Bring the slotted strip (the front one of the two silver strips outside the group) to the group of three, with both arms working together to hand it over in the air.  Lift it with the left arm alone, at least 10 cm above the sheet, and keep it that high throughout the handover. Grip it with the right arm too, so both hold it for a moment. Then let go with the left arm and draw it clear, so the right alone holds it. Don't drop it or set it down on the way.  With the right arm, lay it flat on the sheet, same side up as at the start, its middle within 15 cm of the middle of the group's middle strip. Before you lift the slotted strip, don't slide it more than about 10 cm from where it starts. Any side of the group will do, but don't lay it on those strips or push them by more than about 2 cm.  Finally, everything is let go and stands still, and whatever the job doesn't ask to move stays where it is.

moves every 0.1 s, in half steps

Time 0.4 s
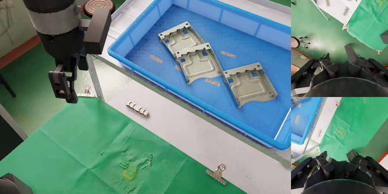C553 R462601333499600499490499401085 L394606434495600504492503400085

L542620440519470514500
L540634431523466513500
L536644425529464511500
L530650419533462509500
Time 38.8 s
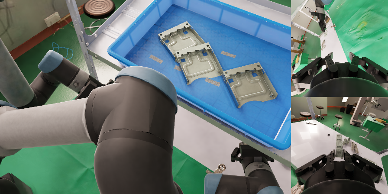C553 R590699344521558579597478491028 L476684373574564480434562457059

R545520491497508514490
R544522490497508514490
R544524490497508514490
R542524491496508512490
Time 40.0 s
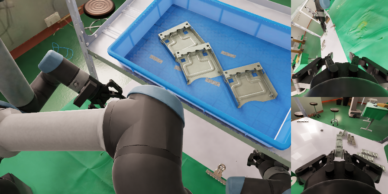C553 R605708341518565574598492483028 L476684373574564480434562457059

R537534490496506508490
R535534488496506508490
R534536489494506509490
R534536489494504509490
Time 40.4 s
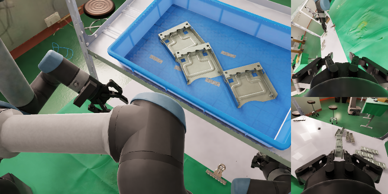C553 R609712339518567572598495481028 L476684373574564480434562457059

R532538490494504509490
R532538490495504506490
R532538490495504506490
R530540491495506506490
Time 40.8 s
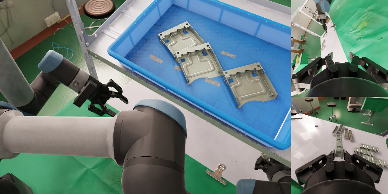C553 R613717338517569570598497479028 L476684373574564480434562457059

R530540491495506506490
R528540491495504506490
R520532494496504505490
R518530495
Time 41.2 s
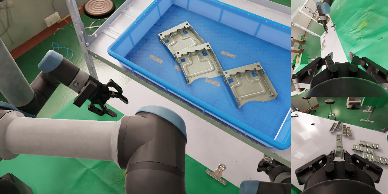C553 R616721337517571568597499478028 L476684373574564480434562457059

R517530496497502502490
R517530496497502502490
R517530496
R513526498
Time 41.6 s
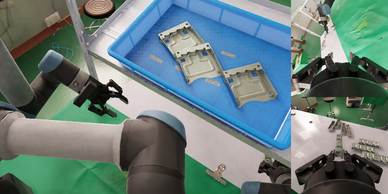C553 R618724337516572567597499477028 L476684373574564480434562457059

R511524498499502503490
R509524499
R507522500499502503490
R507522500
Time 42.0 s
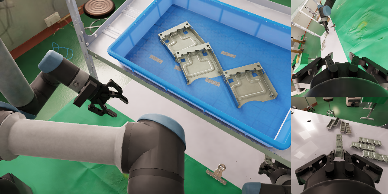C553 R619727336516572567597500476028 L476684373574564480434562457059

R507520500
R506520501
R506518501498502501490
R504516499
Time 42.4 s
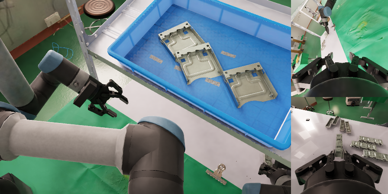C553 R620729336516573567597501476028 L476684373574564480434562457059

R503514501
R503512501
R503512501
R503512501
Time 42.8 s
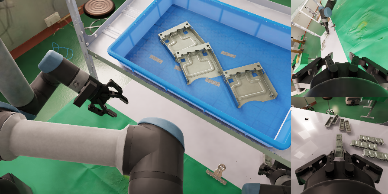C553 R620731336516573566597501475028 L476684373574564480434562457059

R501510502
R501510502
R501510502
R501510502
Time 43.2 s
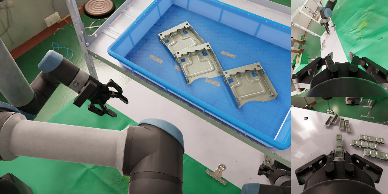C553 R620732337516573566597501475028 L476684373574564480434562457059

R501510502
R501510502
R501510502
R500510500
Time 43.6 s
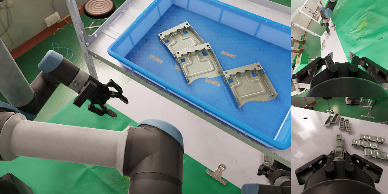C553 R620733337516573566597501475028 L476684373574564480434562457059

R500510500
R500508500
R500506500
R500504500
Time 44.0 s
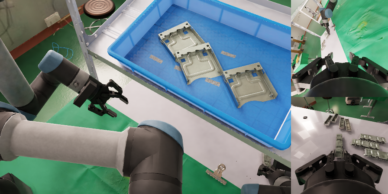C553 R621733337516573566597501475028 L476684373574564480434562457059

R500504500
R500504500
R500504500
R498504501
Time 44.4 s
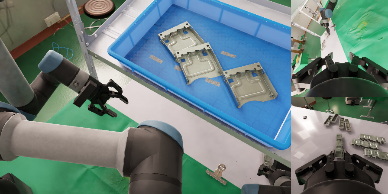C553 R621733337517573566597500475028 L476684373574564480434562457059

R497504499
R497504499
R497504499
R497504499
R497504499
R497504499
R497504499
R497502499500500500519
R497502499500500500519
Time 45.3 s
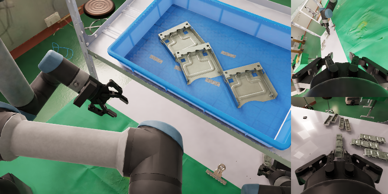C553 R621733337517573566597500475028 L476684373574564480434562457059

R497498499500500500519
R497494499498500501519
R497482492498500501514
R498470487
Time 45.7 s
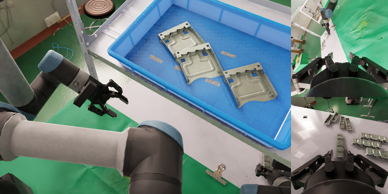C553 R620734337516573566597501475047 L476684373574564480434562457059

R500456483
R501448477
R502442474501500497513
R504440473501500497513
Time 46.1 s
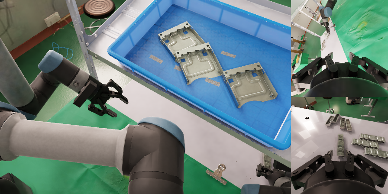C553 R619731335515574566597502475047 L476684373574564480434562457059

R504438473501500497513
R504436473501500497513
R504438473
R505440475
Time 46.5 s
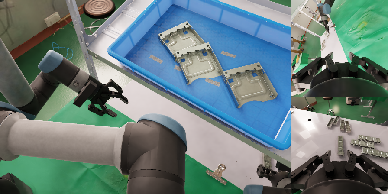C553 R618726333515574566597502476060 L476684373574564480434562457059

R505450479
R507460486
R507470488
R509474492
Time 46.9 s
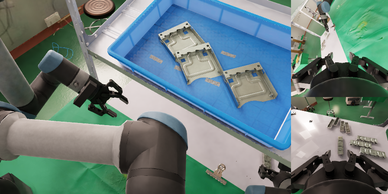C553 R618723331515574566597502476060 L476684373574564480434562457059

R509478492
R510480493
R508482494
R507486496
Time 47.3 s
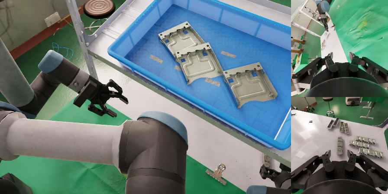C553 R619721331516573566597501476060 L476684373574564480434562457059

R503490498
R502496499
hold
hold
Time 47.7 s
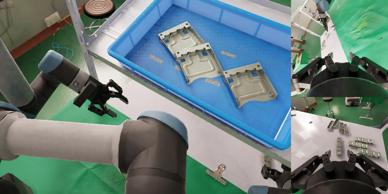C553 R619720330516573566597500475060 L476684373574564480434562457059

R498504501
R498504501
R498504501
R498504501
R498504501
R498504501
R498504501
R498504501
R498504501
R498504501
R498504501
R498504501
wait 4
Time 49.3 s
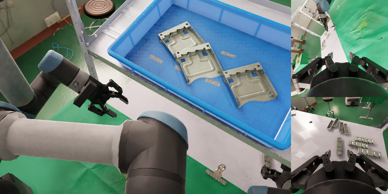C553 R619720330516573566597501475060 L476684373574564480434562457059

hold
hold
hold
hold
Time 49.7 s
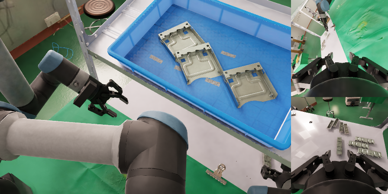C553 R619720330516573566597501475060 L476684373574564480434562457059

done
